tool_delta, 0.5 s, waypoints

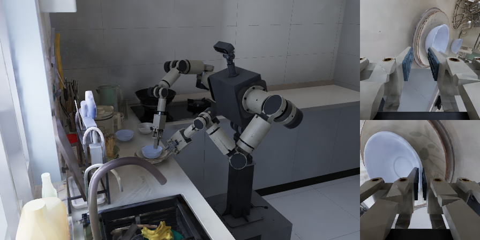R -138 768 1668, -14 94 -31, 38 34 86, 5. L -61 724 1510, -48 70 53, -53 -71 46, 24. Base. Camera 832, 0 34 94, 100 0 0

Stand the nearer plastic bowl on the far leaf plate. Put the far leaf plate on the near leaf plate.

R500500497500500500520 L500500500500500500501
